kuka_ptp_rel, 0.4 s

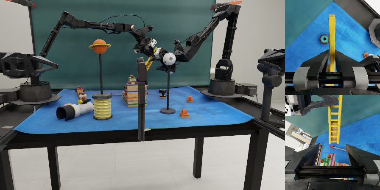R joints 10 -6 54 79 -62 5, 120 -124 197, 78 59 -23, 27 -64 -72, 55. L joints 21 30 -29 -1 46 -21, 223 -129 239, 23 -64 -73, -78 -57 25, 6. Camera -979 107 274, 96 -14 -22, -15 -99 0

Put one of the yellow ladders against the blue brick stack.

R: PTP_REL {A1 -2.21, A2 1.13, A3 -0.72, A4 -2.04, A5 1.35, A6 0.84}
R: GRIP(56.4)
L: GRIP(0.0)
